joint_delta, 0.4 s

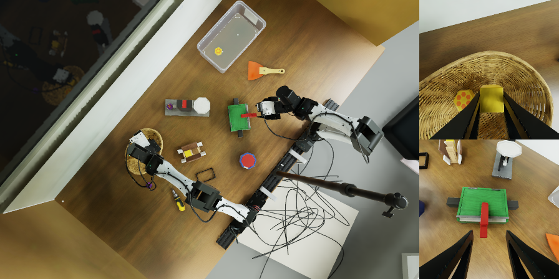R joints 3 63 25 -11 -28 -35, 270 -151 104, 53 50 -68, 73 -68 7, 49. L joints 8 139 112 -31 11 20, 587 303 55, 53 -13 -84, -25 -97 -1, 29. Camera 314 157 1424, 4 -5 -100, -77 -64 0

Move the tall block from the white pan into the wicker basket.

R500500500500500500501 L496518505505516509471
